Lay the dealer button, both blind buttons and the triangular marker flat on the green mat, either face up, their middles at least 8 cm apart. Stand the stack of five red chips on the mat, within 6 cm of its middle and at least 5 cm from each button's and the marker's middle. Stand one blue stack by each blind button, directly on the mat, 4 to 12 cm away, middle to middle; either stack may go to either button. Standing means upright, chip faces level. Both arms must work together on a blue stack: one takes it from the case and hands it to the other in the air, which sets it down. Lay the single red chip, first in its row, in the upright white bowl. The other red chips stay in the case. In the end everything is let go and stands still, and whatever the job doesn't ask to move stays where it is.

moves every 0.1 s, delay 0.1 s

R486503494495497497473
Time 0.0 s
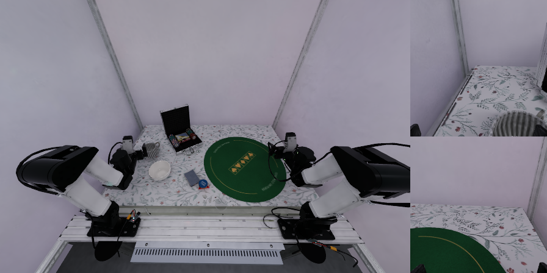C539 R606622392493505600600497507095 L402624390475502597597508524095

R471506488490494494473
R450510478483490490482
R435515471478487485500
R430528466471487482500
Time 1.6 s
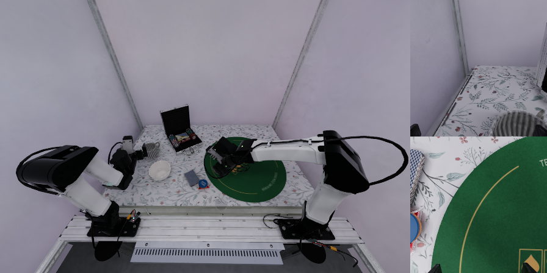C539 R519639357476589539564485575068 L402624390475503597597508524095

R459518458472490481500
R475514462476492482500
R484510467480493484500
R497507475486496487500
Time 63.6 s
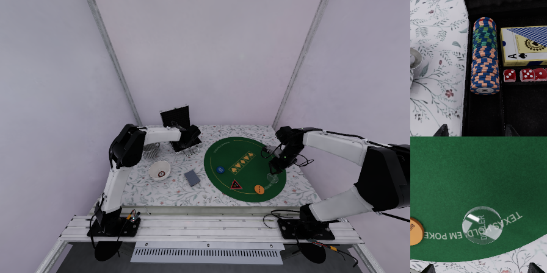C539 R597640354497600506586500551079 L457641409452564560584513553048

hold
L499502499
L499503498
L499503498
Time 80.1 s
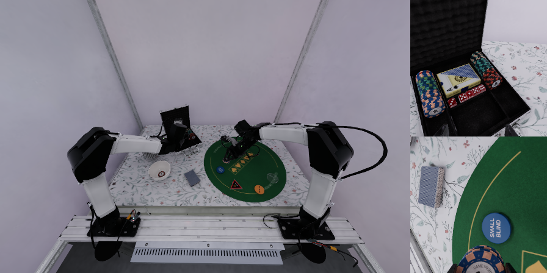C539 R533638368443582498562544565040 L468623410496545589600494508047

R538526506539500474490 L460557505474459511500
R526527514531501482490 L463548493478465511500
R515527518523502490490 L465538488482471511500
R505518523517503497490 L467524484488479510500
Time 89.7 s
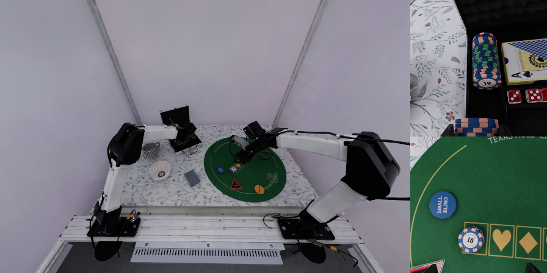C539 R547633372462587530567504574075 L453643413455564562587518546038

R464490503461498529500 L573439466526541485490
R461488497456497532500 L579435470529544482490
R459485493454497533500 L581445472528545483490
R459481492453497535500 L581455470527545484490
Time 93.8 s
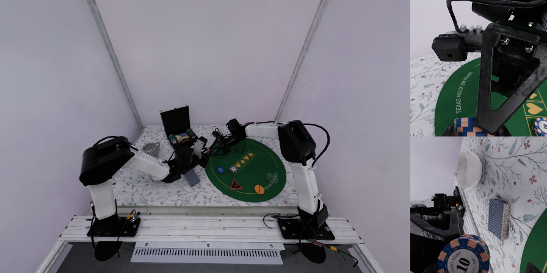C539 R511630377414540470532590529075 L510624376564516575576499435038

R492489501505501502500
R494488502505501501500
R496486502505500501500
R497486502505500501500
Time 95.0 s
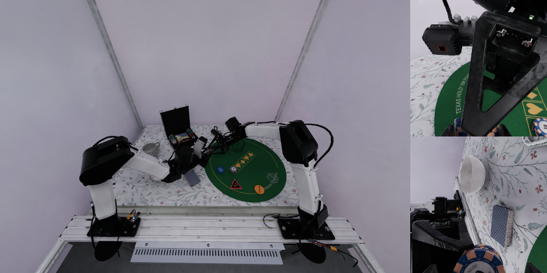C539 R509627377413541473531589532075 L511624376564516575576499435038

hold
R500502500
R500502500
R500503499
R500503499
R501503499
R501503499
R501503499499500500460
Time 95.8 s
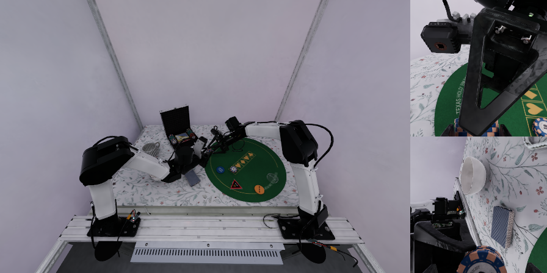C539 R509626378413540473531589533075 L511624376564516575576499435038

R501503499499500500460
R501503499499500500465
R500502499499500500487
R500502499499500500488
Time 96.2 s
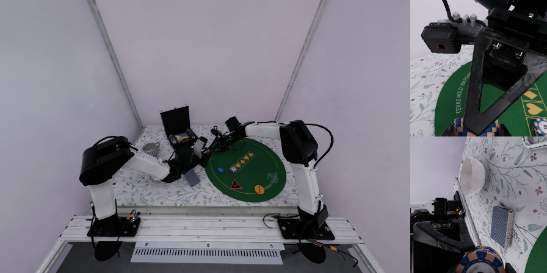C539 R509627378413541473531589533040 L511624376564516575576499435038

R501502499499500500488
R500502499
R500502499
R500502499
R501502499
R500502499
R500502499
R501502499
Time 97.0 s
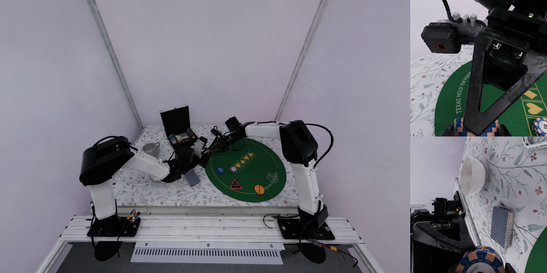C539 R509627378413541473531589533040 L511624376564517575576499435038

hold
hold
hold
hold
L500499500500500500521
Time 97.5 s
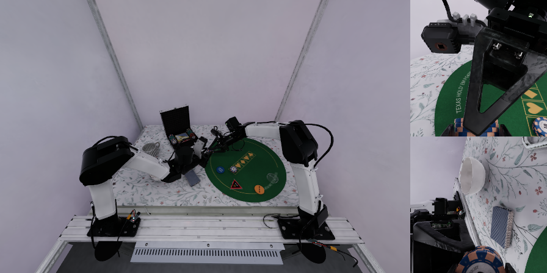C539 R509627378413540473531589533040 L511624376564517575576499435038

L500499500500500500521
L500499500500500500517
R499498501
R499497502 L499501500
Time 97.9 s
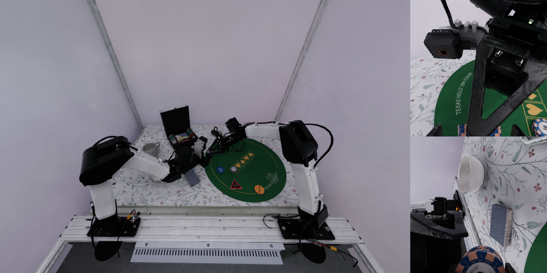C539 R509628377413541472532589531040 L511623376564516575576499435058

R499497502 L499502499
R499497502 L499502499
R499497502 L490500489
R499497502 L480499479
R510493509503500500490 L460499486495491500489
R521488516504500498490 L445503497491481501489
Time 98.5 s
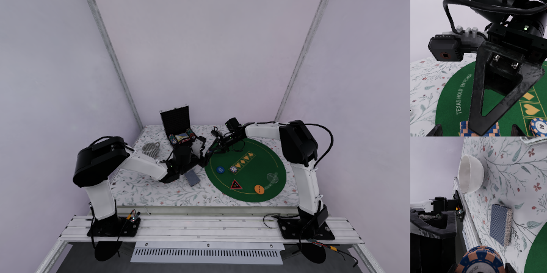C539 R509628377413541472532589531040 L508621374565515575576498435056

R540496506514499490490 L443510530485470501493
R559510494522499482490 L444524553480462503500
R573526476528500473490 L450539573475458505500
R577526465533498469490 L457544580473456505500
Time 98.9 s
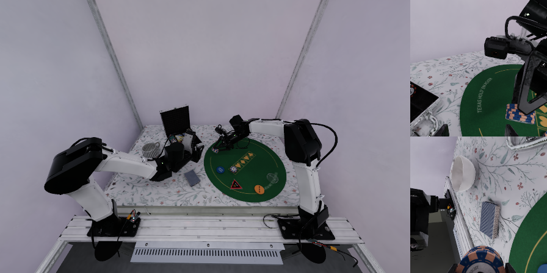C539 R519628378417550477540583539040 L496613380548517586588489454047

R575520466539497468490 L469554579472457506500
R574520472541497468490 L475564575471458507500
R576526477541498467490 L481570572471459507500
R576529482542498467490 L482574568471460508500
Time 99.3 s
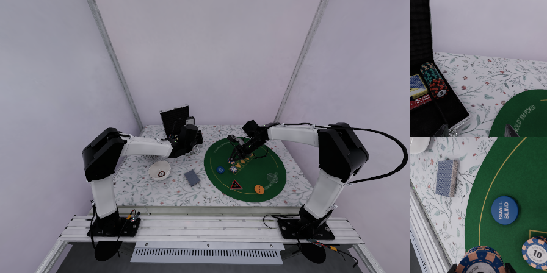C539 R540634363435576493558555560040 L493615408515532594597478492047

R571533488540498468490 L475576555474464508500
R565534492538498470490 L467577542476469510500
R544537503529499478490 L461574522478476511500
R526539512521499486490 L463564512481481511500
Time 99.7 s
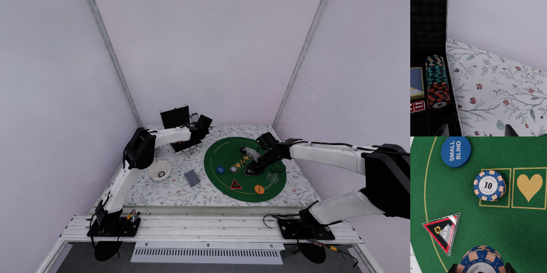C539 R561644354458589517567517572040 L494626430490548587594475525047

R510531518515499492490 L468550501486487511500
R503523519512499496490 L475538495489491510500
R501516516510500498490 L479532492491494510500
R500513513509499498490 L482528494493495509500
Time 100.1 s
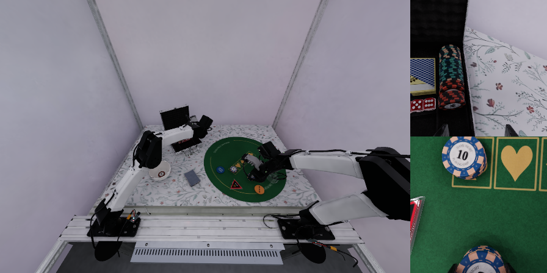C539 R565654354465590525567505574040 L490634433481555581591480535047

R501511510507499498490 L483527496494495509500
R502508508506499498490 L484527496495495509500
R502505507505500498490 L485525497495496508500
R503504506505500498490 L488519497496497506500
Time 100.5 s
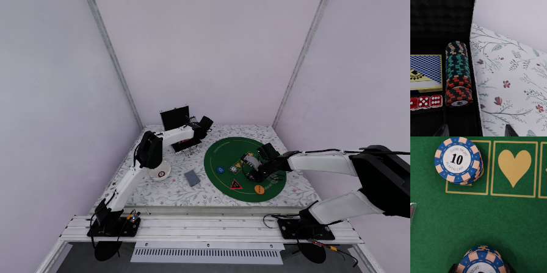C539 R565656356465589528567504574040 L488637432477557579591484538047

R503504505504500497490 L491509499498498503500
R504505504504500497490 L495501500
R503504503503500497490
R502503502502500498490
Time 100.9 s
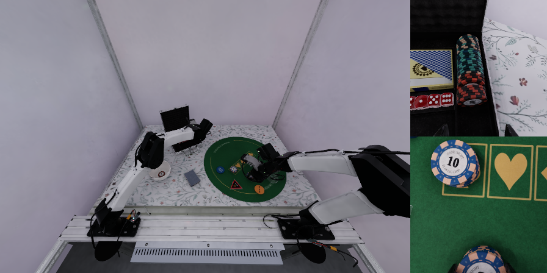C539 R565656357466589530567501574040 L485641432473558577591489541047

R501501502 L502500499
L502500499
L502499499
L502499499
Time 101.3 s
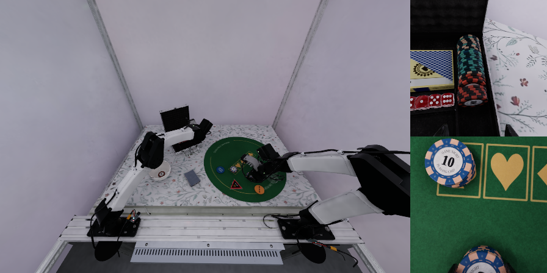C539 R566657357467589531567499574040 L485641432472558577591489541047

L502498499
L502497500
L503496500
L503494501
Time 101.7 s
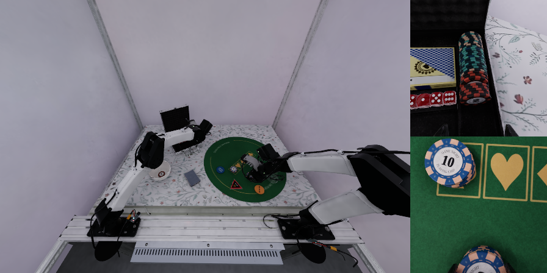C539 R566657357467589531567499574040 L485642432472558576591491541047

L503494501
R500501499500500500521 L503494501
R500501499500500500521 L503495500
R500501499500500500518 L502495500
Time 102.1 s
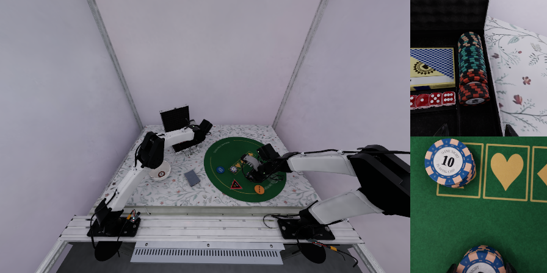C539 R566657357467589531567499574050 L485642432472558576591490541047

L502495500
L501496500
L501496500
R500485500 L497499509
R501469500 L492502517
R508452500 L489506525
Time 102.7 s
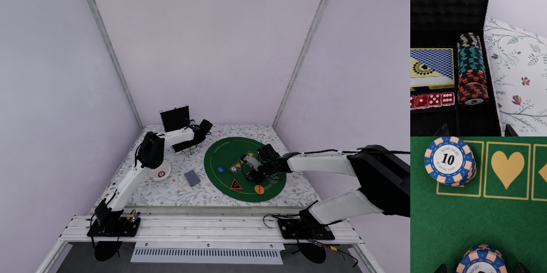C539 R566657357467589531567499574059 L485642432472558577591489541047

R515437502 L486511531
R519445500 L487522528
R522461494496499499500 L490536520496502503500
R516483488493498498500 L496543510494503504500
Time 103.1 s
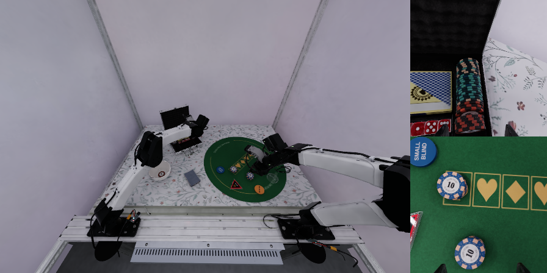C539 R568640360466587537568496573059 L481638440472555579589484542047

R509493487493498499500 L501541506495504504500
R504495490496498500500 L501537505496504503500
R501493495 L500536505496503503500
R501491498 L499537503495503503500
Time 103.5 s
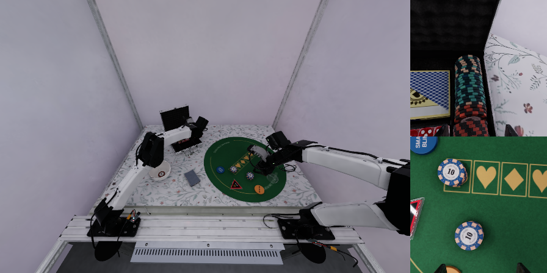C539 R571639358468589531567498574059 L481642441473555579590485541047

R501491499 L498535502495502503500
R500491499 L497534501495502504500
R500493501 L496533500495502504500
R499496500 L496534500494502504500
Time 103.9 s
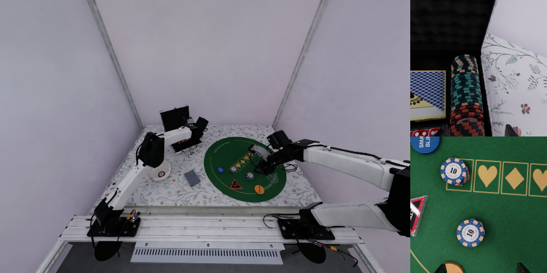C539 R571637357467589531566499575059 L482643442474555580590483541047

L496532500494502504500
L496527500495501504500
L496519501496501503500
L498507501
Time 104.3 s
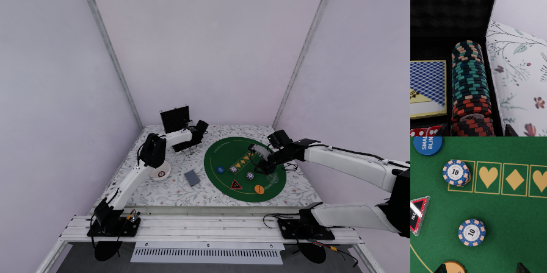C539 R571637357466589531566499575059 L481650442473557578591488540047

hold
hold
L500499500500500499480
L500499500500500500480
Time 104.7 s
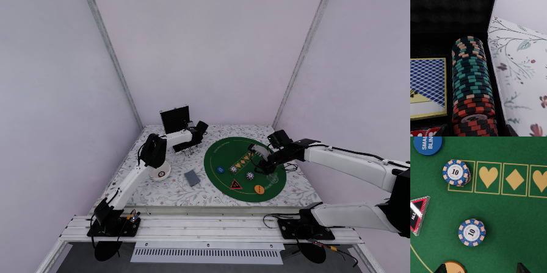C539 R571637357466589531566499575059 L481651442473558577591489540044

L500499499500500500486
L500499499500500500487
L500499499500500500487
L500499499500500500487
L501488497
L502476495
L507464487
L512453480
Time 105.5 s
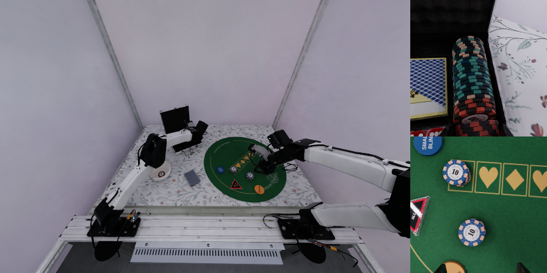C539 R571637357466589531566499575059 L480651442473559577591490540041

L514449478
L513446477503498499490
L510447484505497497490
L505449493507497496490
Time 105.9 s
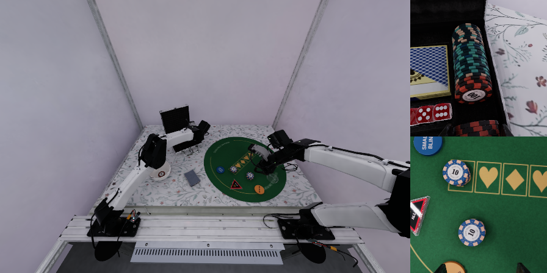C539 R571637357466589531566499575059 L483649436473562573592495538041

L501453498509496496490
L500456500509496496490
L500458501509496496490
L500459501509496496490
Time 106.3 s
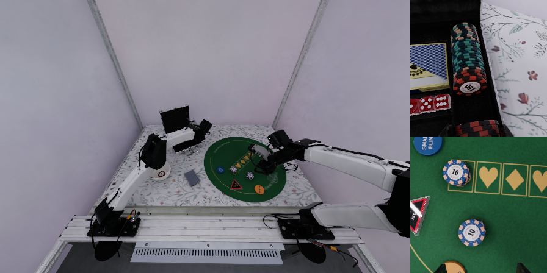C539 R571637357466589531566499575059 L485647434473563573592495538041

L500460501509497496490
L501467502507498497490
L500480501505498498490
hold
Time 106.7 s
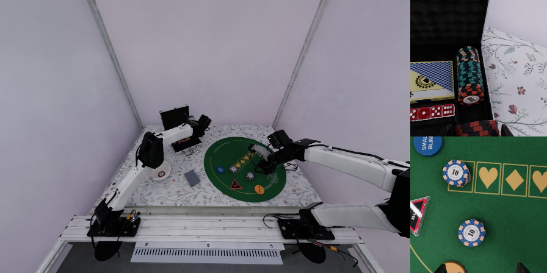C539 R571637357466589531566499575059 L484635435473558577591489540041

L503512500
L504515500
L503514500
L502514501
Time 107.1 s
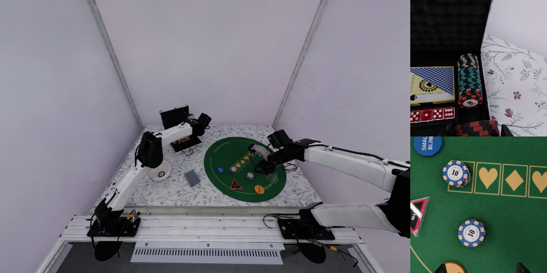C539 R571637357466589531566499575059 L484633435473557578590488541041

L501514501
L501513501
L501511501
L501506501
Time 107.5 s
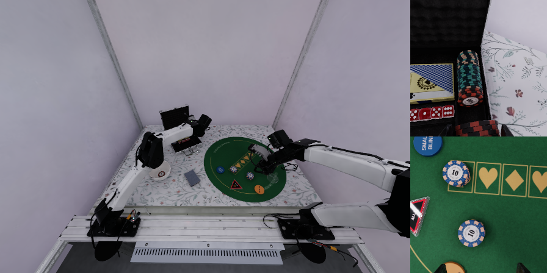C539 R571637357466589531566499575059 L484636435472557577591489541041

hold
L501497501
L501496501
L500496501
L500496500
L501497500
L501497500
L501497500
